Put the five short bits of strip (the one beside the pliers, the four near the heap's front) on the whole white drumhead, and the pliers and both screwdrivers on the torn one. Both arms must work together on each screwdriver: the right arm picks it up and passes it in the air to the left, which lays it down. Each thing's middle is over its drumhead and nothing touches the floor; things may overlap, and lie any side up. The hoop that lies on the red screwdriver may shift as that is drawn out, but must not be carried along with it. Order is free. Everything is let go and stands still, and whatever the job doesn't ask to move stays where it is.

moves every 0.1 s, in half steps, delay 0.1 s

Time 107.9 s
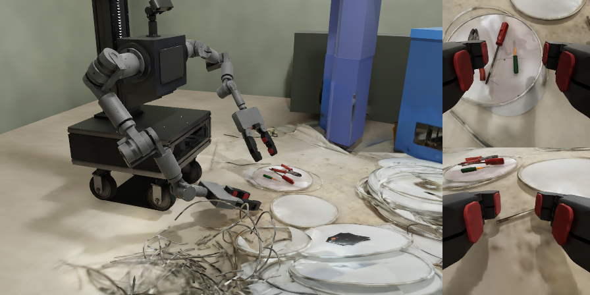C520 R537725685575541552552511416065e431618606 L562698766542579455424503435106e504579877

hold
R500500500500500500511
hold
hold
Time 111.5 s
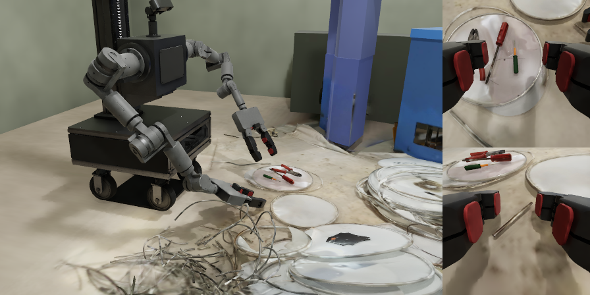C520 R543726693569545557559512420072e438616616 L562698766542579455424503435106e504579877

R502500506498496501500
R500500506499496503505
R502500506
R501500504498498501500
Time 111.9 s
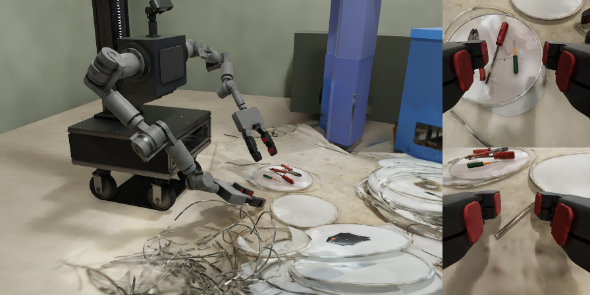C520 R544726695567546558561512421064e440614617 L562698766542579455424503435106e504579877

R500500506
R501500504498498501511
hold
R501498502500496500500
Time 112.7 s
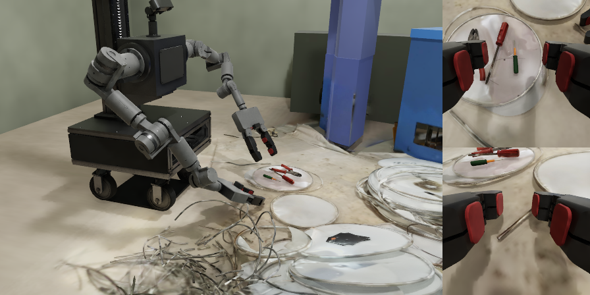C520 R543726697563549560564512424064e442613619 L562698766542579455424503435106e504579877

R501500504498496501508
R501500504
hold
R500500500500500500506
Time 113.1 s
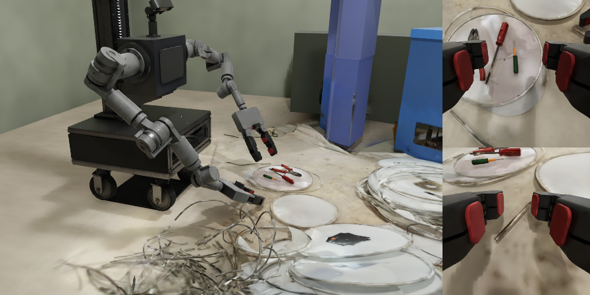C520 R544726697562549561565512425067e443612620 L562698766542579455424503435106e504579877

R500500500500500500509
hold
hold
R500500500500500500510
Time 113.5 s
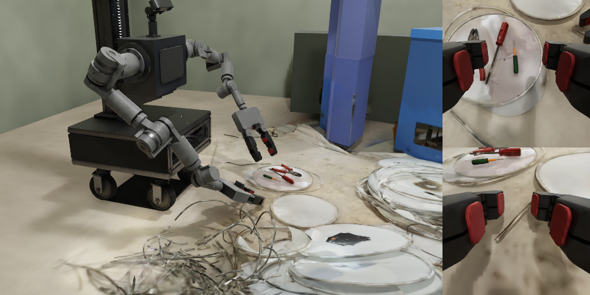C520 R544726697562549561565511425075e443612620 L562698766542579455424503435106e504579877

hold
hold
R500500500500500500506
R500500500500500500510
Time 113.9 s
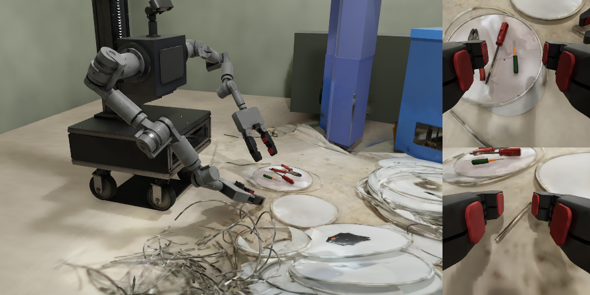C520 R544726697562549561565511425074e443612620 L562698766542579455424503435106e504579877

hold
hold
R500500500500500500507
R500500500500500500508
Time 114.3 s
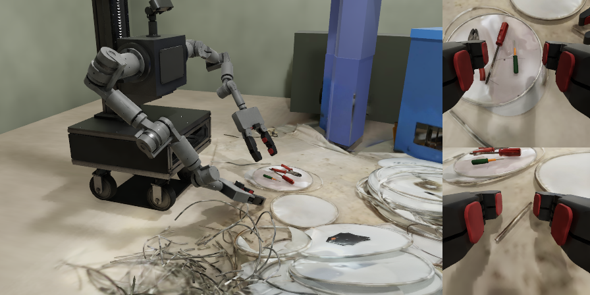C520 R544726697562549561565511425076e443612620 L562698766542579455424503435106e504579877

hold
hold
R500500500500500500507
R500500500500500500506
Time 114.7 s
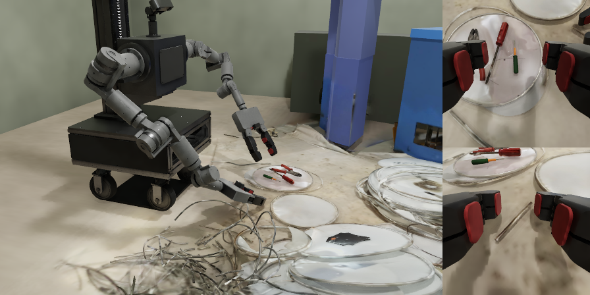C520 R544726697562549561565511425076e443612620 L562698766542579455424503435106e504579877

hold
hold
R500500500500500500510
hold
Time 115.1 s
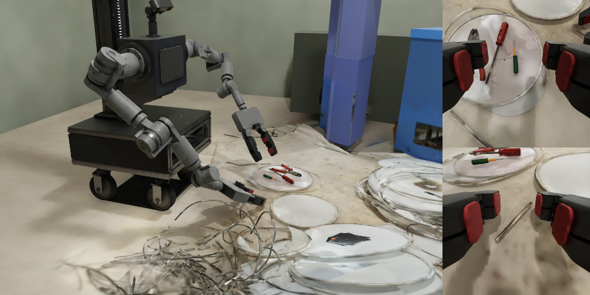C520 R544726697562549561565511425075e443612620 L562698766542579455424503435106e504579877

hold
R500500500500500500509
R500500500500500500508
hold
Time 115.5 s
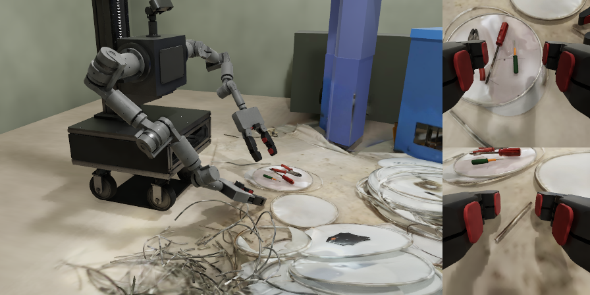C520 R544726697562549561565511425069e443612620 L562698766542579455424503435106e504579877

hold
R500500500500500500507
R500500500500500500505
hold
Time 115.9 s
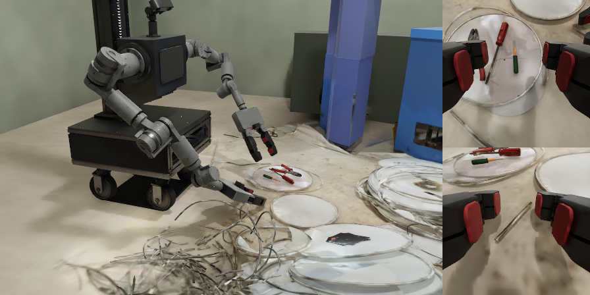C520 R544726697562549561565511425067e443612620 L562698766542579455424503435106e504579877

hold
R500500500500500500509
hold
hold
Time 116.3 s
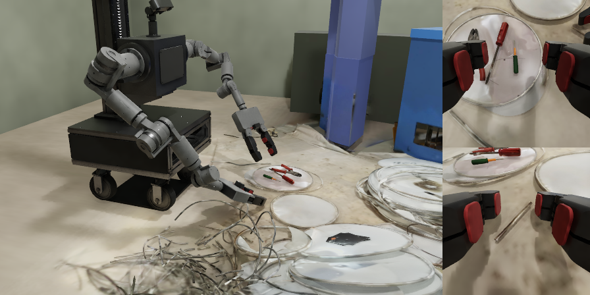C520 R544726697562549561565511425064e443612620 L562698766542579455424503435106e504579877

R500500500500500500505
R500500500500500500510
hold
hold
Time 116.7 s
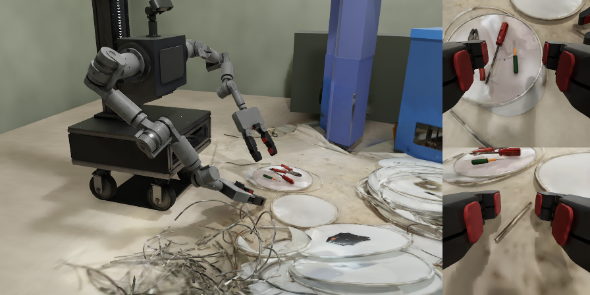C520 R544726697562549561565511425063e443612620 L562698766542579455424503435106e504579877

R500500500500500500506
R500500500500500500509
hold
hold
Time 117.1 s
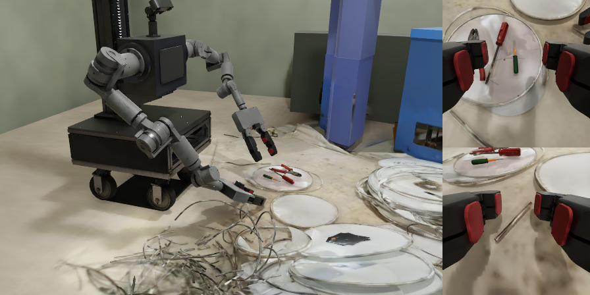C520 R544726697562549561565511425060e443612620 L562698766542579455424503435106e504579877

R500500500500500500507
R500500500500500500507
hold
hold
